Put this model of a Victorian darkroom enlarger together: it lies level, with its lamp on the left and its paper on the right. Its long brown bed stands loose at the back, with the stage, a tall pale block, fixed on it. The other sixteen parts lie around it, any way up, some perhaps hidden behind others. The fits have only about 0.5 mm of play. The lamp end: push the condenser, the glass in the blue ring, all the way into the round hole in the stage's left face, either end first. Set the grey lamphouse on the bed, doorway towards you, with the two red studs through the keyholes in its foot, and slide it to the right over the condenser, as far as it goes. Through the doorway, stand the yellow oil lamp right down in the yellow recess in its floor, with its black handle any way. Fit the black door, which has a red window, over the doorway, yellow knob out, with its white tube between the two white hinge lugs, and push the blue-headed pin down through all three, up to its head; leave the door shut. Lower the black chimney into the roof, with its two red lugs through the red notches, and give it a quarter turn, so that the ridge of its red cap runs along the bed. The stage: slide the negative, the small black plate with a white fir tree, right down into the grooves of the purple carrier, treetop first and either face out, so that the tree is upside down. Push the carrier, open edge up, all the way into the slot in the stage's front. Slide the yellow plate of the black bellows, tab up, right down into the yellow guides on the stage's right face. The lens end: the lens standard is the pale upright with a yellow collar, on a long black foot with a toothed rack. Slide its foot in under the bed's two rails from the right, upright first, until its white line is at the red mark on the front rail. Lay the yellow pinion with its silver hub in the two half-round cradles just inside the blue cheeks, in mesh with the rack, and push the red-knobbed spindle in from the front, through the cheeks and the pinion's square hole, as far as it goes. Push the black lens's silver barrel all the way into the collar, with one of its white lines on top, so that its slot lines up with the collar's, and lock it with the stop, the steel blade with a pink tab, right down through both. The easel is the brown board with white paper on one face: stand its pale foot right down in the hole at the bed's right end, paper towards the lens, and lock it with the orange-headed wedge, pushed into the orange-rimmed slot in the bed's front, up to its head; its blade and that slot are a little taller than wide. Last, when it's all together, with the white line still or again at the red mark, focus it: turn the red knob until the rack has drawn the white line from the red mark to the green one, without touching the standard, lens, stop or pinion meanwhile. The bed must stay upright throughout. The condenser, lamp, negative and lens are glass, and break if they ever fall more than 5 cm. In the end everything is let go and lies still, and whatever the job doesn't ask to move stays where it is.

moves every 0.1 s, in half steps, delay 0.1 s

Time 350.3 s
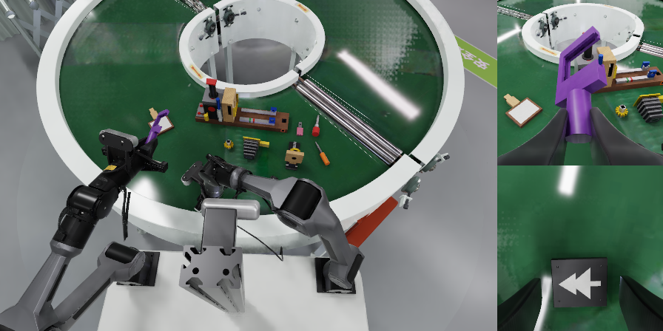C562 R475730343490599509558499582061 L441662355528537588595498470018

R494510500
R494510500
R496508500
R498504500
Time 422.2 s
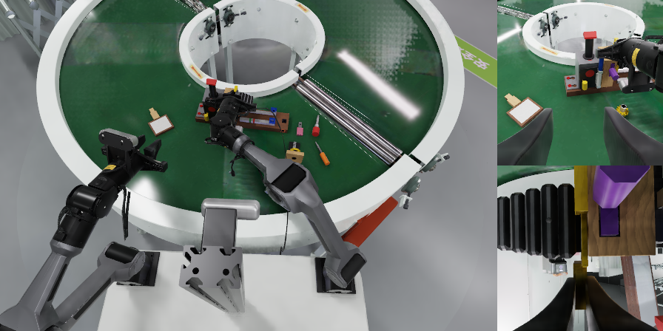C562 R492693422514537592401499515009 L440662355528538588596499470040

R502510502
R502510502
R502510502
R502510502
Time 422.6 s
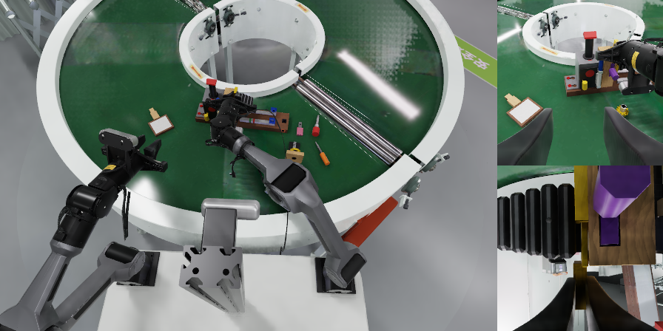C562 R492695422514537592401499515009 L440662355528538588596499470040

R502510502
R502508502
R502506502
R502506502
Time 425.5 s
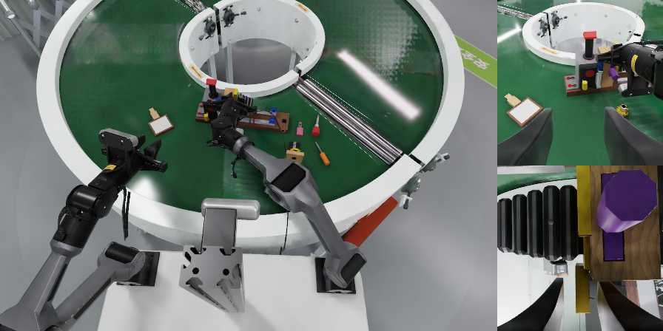C562 R492697423514537592401498516027 L440662355528538588596499470040

R495492472
R493482446
R495474428
R509468430492508504500
R525468439482514511500
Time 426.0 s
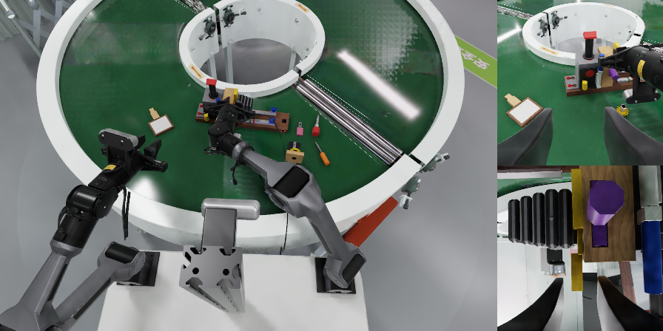C562 R490694414512538592401498514027 L440662355528538588596499470040

R550488460473522517500
R569510473465526518500
R577528482463526520500
R581534486463526522500
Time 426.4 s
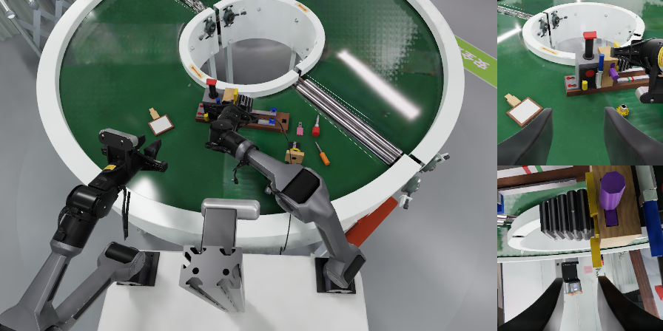C562 R496690407516551585404490525027 L440662355528538588596499470040

R582534488465526524500
R581536486465524524500
R581540484467524524500
R581542482467524526500
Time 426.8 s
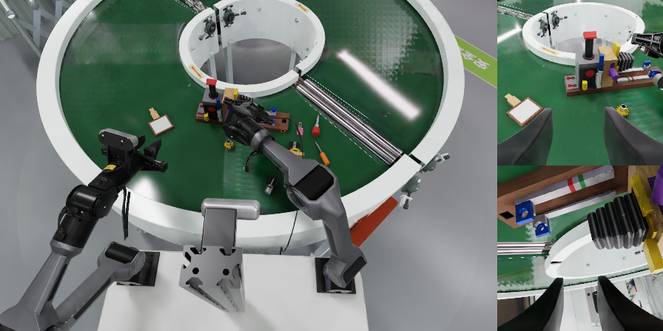C562 R509692406520567572411482542027 L440662355528538588596499470040

R581544480469526527500
R579544478469526529500
R577544474469528529505
R575544472469528529505
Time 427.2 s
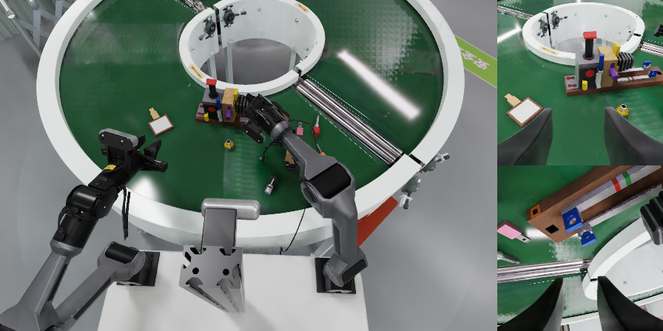C562 R524695403520579558422477558028 L440662355528538588596499470040

R571544469471528531500
R568546467474530533500
R564546465474530533500
R560546463476530535500
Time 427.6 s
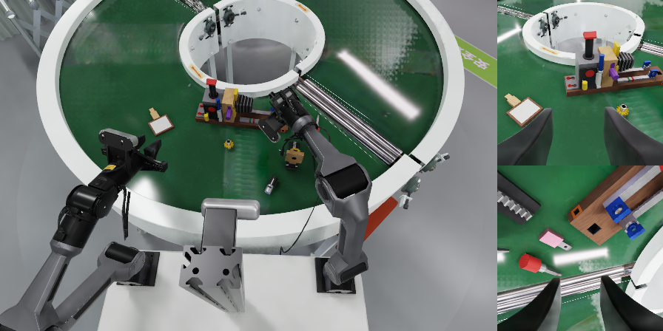C562 R538697399517588545437474574031 L440662355528538588596499470040

R554546459476532535500
R550546458476532537500
R542546456478532537500
R538546454478534539500
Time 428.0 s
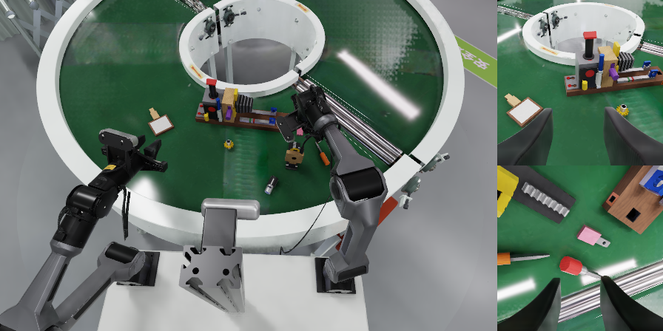C562 R550700393511593534456474586031 L440662355528538588596499470040

R530546455478534541500
R524546453478534541500
R516546453478534543500
R508544452478534545500
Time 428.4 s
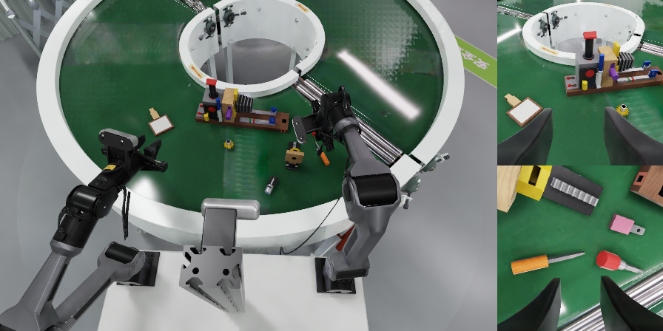C562 R560702386501597526477475594031 L440662355528538588596499470040

R500544454480534547500
R492542454480534547500
R482542457480534549500
R474540459480534551500
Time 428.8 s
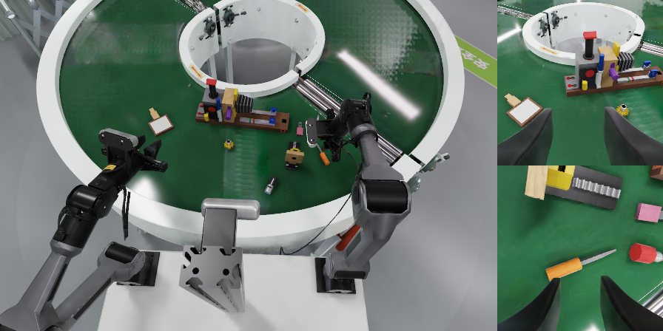C562 R564705378489597520498480598031 L440662355528538588596499470040

R460538464481532555500
R450534468481530555500
R453528480486522545500
R449526486488518541500
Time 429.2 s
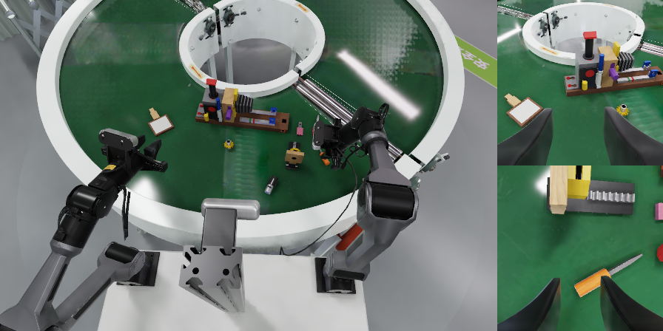C562 R563708372474595517515487598031 L440662355528538588596499470040

R447524490488514539500
R448524492488514537500
R452522496488514533500
R454524496487512531500
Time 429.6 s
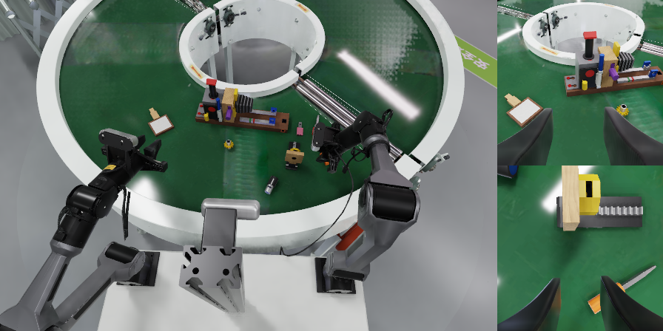C562 R560709370466593516520490598031 L440662355528538588596499470040

R454524496487510529500
R454526496487510529500
R452526496487508529500
R456526498487508527500
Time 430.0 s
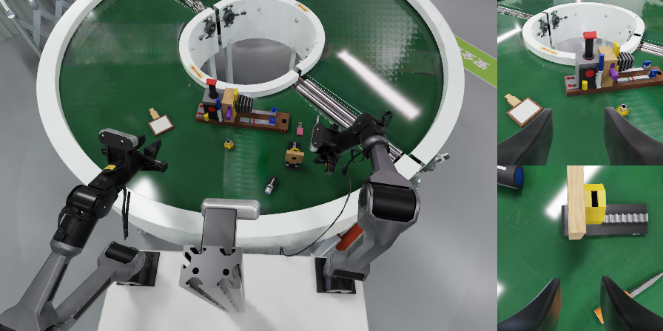C562 R558710370462591515521493597031 L440662355528538588596499470040

R460524500487508525500
R462524500489508525500
R464524500489510523500
R464522500489510523500
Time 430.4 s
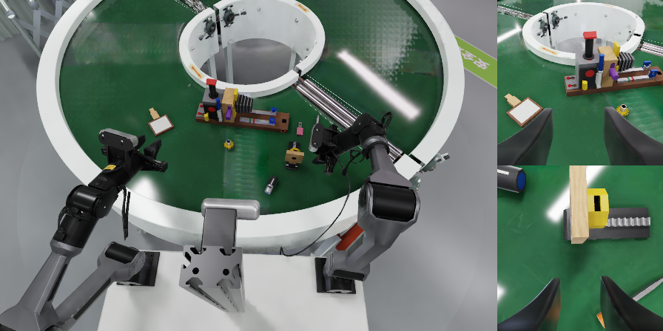C562 R557710369461591515521493598031 L440662355528538588596499470040

R464522502489510523500
R468516504491508520500
R476506503495506516500
R482498505499504512500
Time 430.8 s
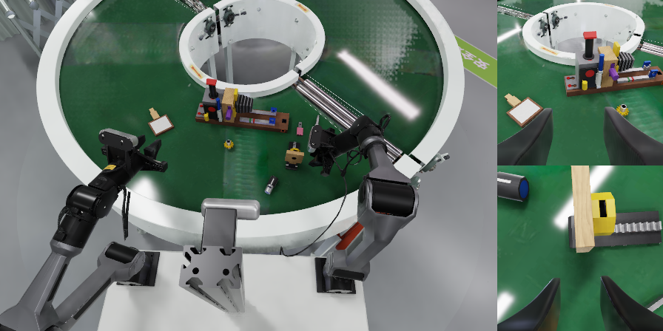C562 R554713369456589512524499597031 L440662355528538588596499470040

R488496503498502508500
R492498500
R496498498
hold
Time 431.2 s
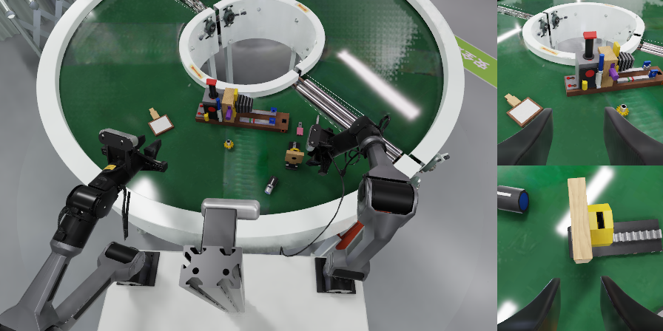C562 R553713370453587512525500597031 L440662355528538588596499470040

hold
hold
hold
hold
hold
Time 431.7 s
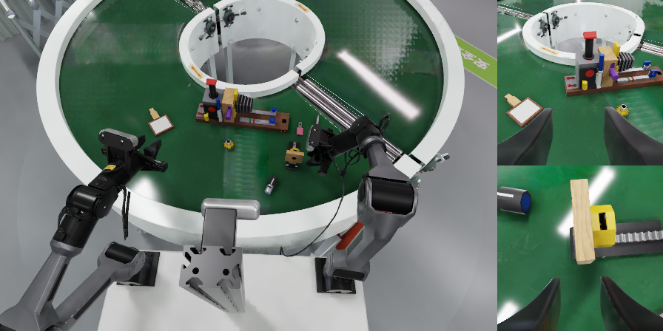C562 R552713369452587512525501597031 L440662355528538588596499470040

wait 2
R494508506502496500500
R488518511504490500500
R483530513504490500500
R481538515504492500500
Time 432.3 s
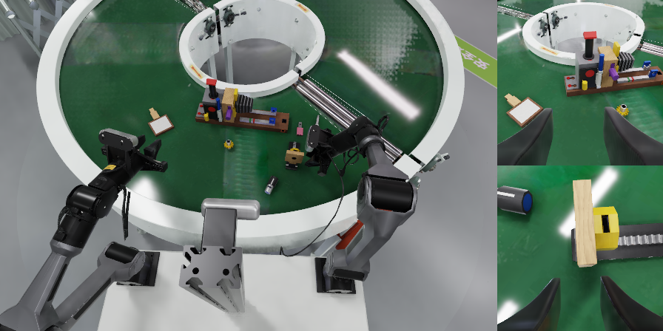C562 R551714369452587510522501598031 L440662355528538588596499470040

R483536513
R486532507
R492522502
R498514500
